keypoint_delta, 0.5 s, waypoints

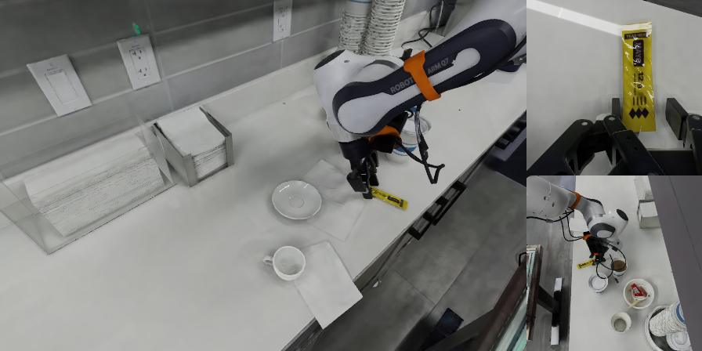R 284 561 476, 43 86 -27, -53 0 -85, 47. Camera 574, 1 73 68, 100 -1 0

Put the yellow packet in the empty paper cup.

R504504502475501459524500538
